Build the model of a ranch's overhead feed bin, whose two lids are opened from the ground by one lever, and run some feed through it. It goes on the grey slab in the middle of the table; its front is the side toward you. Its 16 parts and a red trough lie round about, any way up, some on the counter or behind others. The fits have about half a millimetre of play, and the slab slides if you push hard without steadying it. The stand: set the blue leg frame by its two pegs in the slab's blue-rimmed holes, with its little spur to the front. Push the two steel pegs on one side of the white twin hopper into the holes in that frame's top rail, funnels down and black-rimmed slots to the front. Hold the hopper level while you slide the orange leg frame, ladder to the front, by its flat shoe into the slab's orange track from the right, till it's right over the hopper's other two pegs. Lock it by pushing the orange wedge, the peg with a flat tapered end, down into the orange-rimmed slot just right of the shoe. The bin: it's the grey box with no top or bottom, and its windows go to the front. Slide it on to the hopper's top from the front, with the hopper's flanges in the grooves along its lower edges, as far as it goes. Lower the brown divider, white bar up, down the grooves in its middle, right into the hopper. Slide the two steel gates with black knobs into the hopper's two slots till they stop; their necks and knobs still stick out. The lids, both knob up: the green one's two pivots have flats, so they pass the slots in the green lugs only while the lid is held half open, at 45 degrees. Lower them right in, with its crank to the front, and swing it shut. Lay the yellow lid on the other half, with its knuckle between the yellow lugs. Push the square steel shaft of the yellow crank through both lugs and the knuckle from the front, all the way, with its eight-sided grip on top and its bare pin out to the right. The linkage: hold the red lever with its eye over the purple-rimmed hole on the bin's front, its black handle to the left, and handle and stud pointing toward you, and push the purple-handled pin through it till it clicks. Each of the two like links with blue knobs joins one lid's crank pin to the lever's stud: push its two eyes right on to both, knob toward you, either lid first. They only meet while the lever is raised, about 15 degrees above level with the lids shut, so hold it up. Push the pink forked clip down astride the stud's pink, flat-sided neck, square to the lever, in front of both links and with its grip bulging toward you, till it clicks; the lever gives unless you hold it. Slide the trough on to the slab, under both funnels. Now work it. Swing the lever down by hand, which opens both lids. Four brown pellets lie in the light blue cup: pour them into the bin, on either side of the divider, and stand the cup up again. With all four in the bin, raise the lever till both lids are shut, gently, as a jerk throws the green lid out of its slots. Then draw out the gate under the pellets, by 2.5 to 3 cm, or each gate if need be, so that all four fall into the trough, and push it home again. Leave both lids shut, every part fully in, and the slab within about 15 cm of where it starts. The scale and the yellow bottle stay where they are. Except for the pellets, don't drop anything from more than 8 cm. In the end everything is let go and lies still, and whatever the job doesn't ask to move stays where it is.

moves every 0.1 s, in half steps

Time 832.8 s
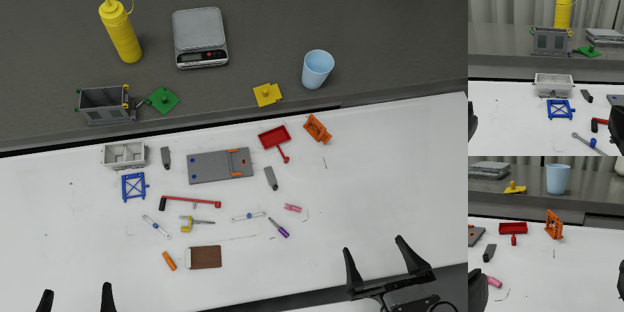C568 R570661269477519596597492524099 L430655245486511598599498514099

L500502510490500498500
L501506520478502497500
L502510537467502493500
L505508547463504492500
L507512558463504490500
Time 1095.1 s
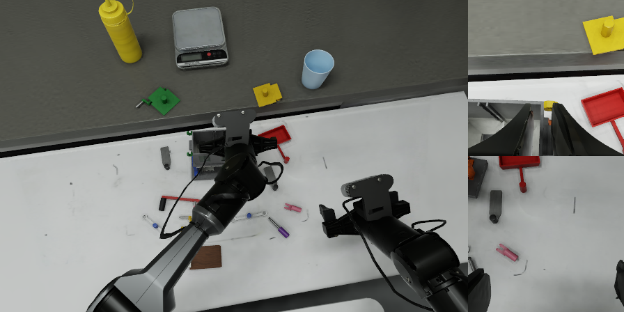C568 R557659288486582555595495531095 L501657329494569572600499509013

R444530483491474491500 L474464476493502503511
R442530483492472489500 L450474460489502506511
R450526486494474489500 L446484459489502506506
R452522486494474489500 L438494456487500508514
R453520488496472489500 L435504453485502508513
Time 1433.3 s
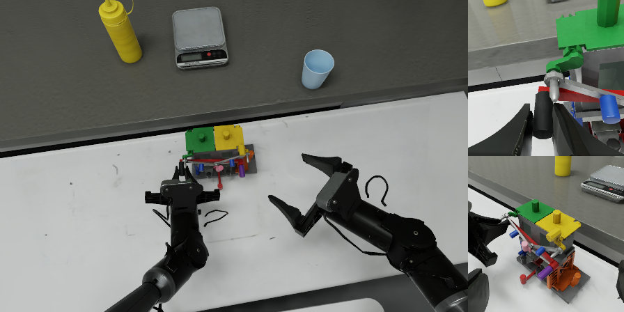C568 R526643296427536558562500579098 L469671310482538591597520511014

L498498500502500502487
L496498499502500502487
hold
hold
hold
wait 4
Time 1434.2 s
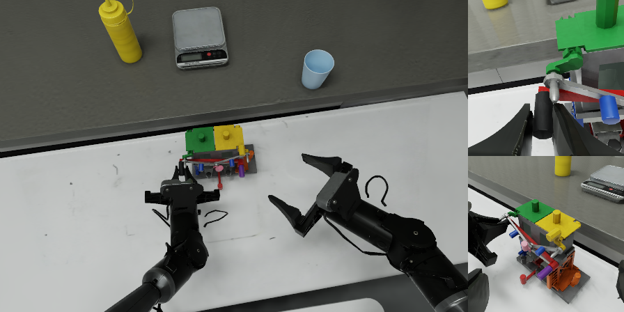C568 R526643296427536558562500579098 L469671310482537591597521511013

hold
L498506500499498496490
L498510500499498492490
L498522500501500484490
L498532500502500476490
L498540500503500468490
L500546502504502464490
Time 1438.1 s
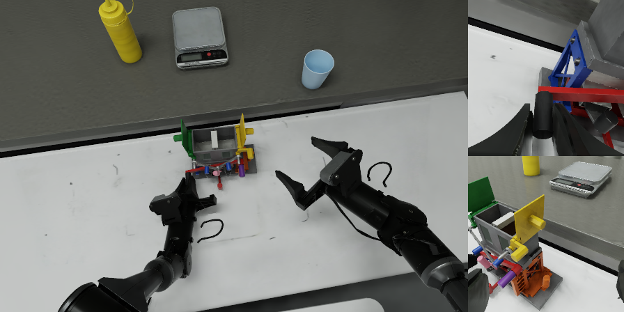C568 R531648310433534566571502570098 L471690310501535594594467511013

R526490575515520505500
R519486560514516504500
R520484562515518505500
R522480566517520505500
R524480577521522505500
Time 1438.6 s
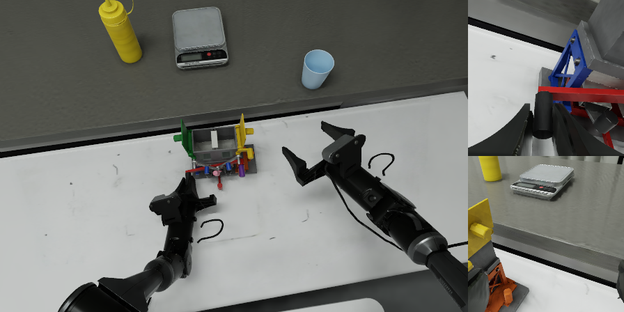C568 R538652325446531578582501557098 L471690310501535594594467511013

R524478581521524507500
R523468583525522508500
R521456584527522506500
R510446564529514507500
R508438564531512507500
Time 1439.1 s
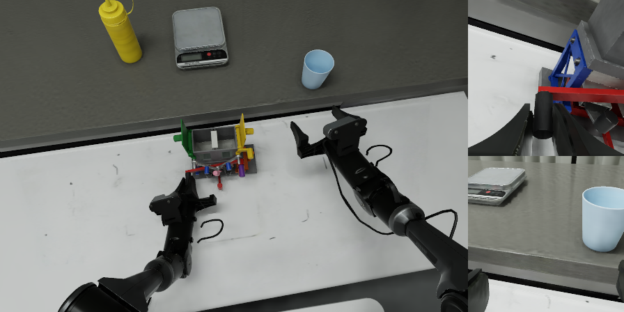C568 R545658340463528588592502539098 L471690310501535594594467511013

R509434570533514507500
R509430570534514505500
R513432571534514503500
R514430567534512503500
R512428563534510503500
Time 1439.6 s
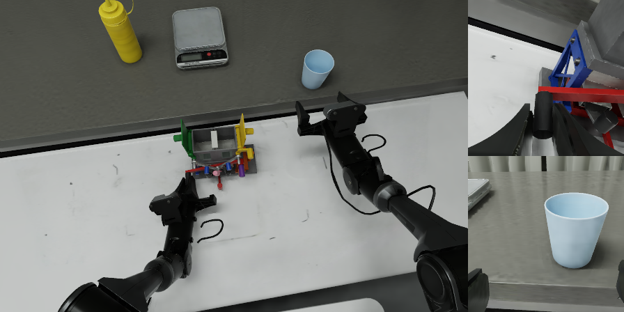C568 R550661355475524594597503525098 L471690310501535594594467511013

R512424553534508501500
R508424540531504499500
R505426531529502499500
R502424525529500499500
R499424520529498499500
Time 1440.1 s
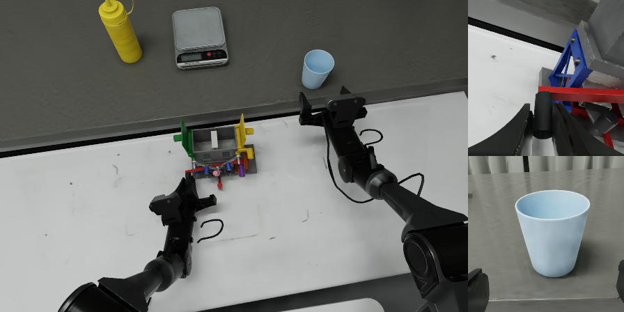C568 R554665362482523596598504518098 L471690310501535594594467511013

R497422518529498497500
R497418516529496497500
R497416516529496497500
R497414518529496497500
R492410513529496497500
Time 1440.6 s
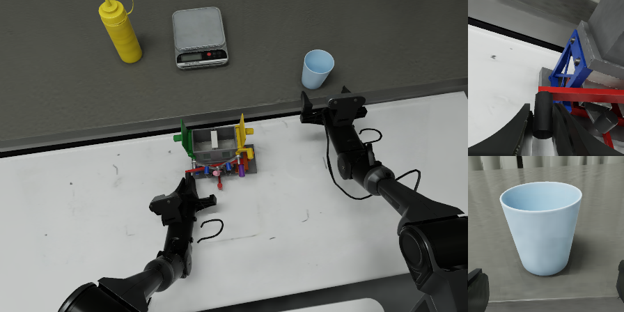C568 R555667364484524596599504516098 L471690310501535594594467511013

R491408509529494497500
R489408506529494497500
R489408504529494497500
R487408504529494497500
R487406504529494497500
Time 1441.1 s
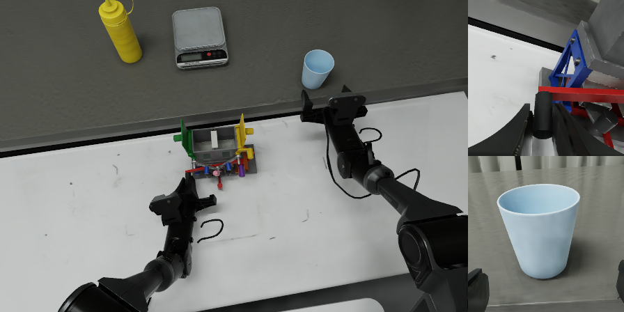C568 R556666365484522596599504516098 L471690310501535594594467511013

R489414504527494496500
R490432500521494497500
R494462499512496498500
R496486499
R500500500
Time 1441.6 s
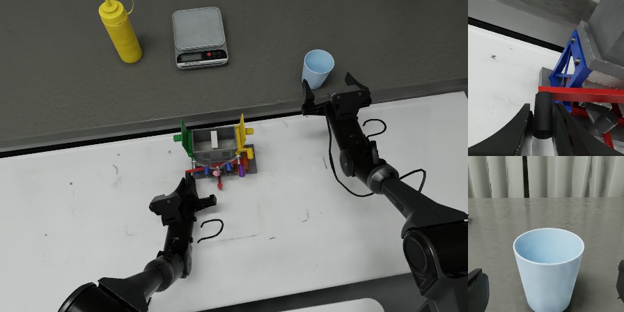C568 R554656365481512598598500519098 L471690310501535594594467511013

hold
hold
R496506512
R490510525
R486518538
R485530544
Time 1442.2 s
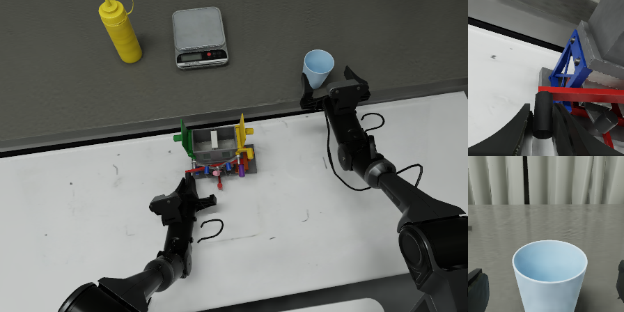C568 R553654370481509598598500519098 L471690310501535594594467511013

R485538544492500501500
R489538541492500501500
R491532533494500501500
R492528527
R492522523
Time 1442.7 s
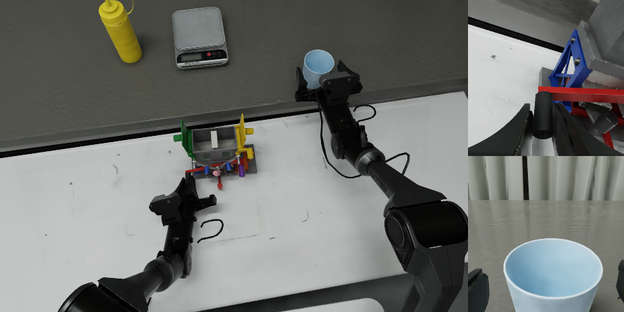C568 R551659377481510598598499519098 L471690310501535594594467511013

R493520519
R493518517
R496516512
R496514512
R494514511
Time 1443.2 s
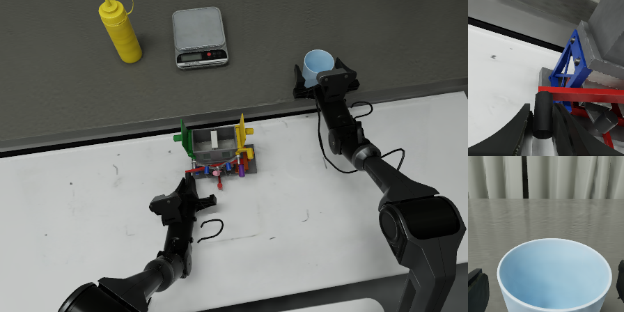C568 R551660380481510598598499519098 L471690310501535594594467511013

R496512512
R497512508
R497510504
R498508500
R498506500
R498508500
R498506500
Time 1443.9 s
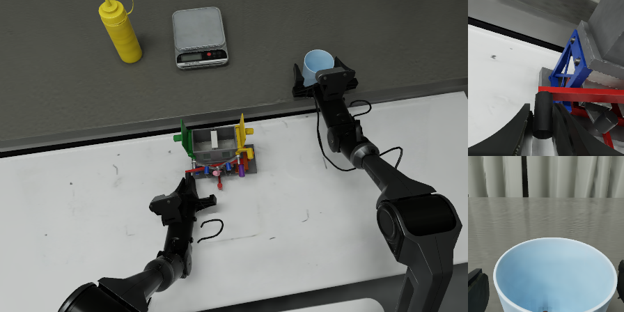C568 R550661382481511598598499519098 L471690310501535594594467511013

R498506500
R498504500
hold
hold
R498500500500500502494
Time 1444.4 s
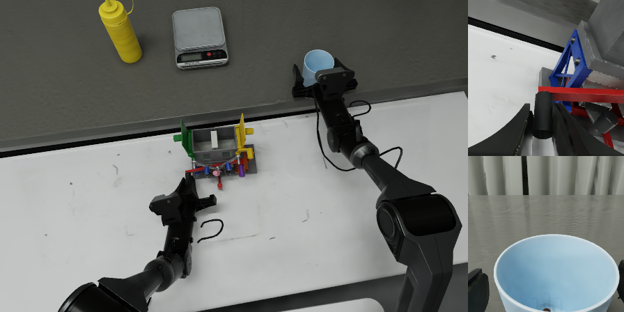C568 R550662382481512597598500519097 L471690310501535594594467511013

R500500500500500500494
R500500500500500500488
R500500500500500500488
R500500500500500500488
R500500500500500500488
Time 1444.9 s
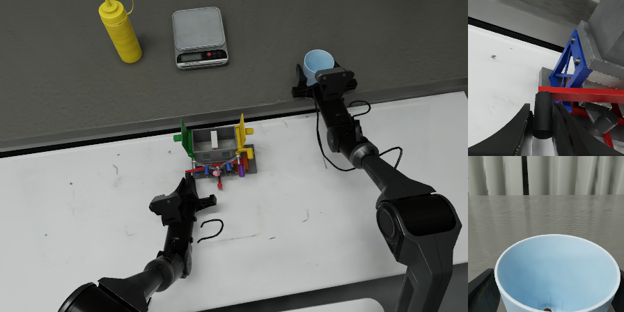C568 R550662381481512597598500519078 L471690310501535594594467511013

R500500500500500500488
R500500500500500500488
R500500500500500500488
R500500500500500500494
R500500500500500500494
